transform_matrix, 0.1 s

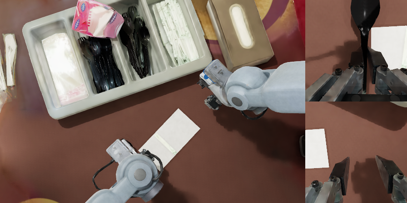R 363 -215 95, 14 10 -98, 57 -82 0, 40. L 223 31 58, 14 -1 -99, 54 -84 8, 8. Camera 168 2 1349, 17 -3 -99, -20 -98 0
right matrix: 0.808 0.571 0.141 0.363 0.563 -0.821 0.100 -0.215 0.173 -0.001 -0.985 0.095; gripper: 0.040
left matrix: 0.831 0.539 0.140 0.223 0.545 -0.838 -0.010 0.031 0.112 0.085 -0.990 0.058; gripper: 0.008

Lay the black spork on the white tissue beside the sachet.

right matrix: 0.809 0.570 0.141 0.363 0.561 -0.822 0.100 -0.215 0.173 -0.002 -0.985 0.095
left matrix: 0.842 0.524 0.131 0.219 0.528 -0.849 0.005 0.004 0.114 0.065 -0.991 0.058; gripper: 0.000
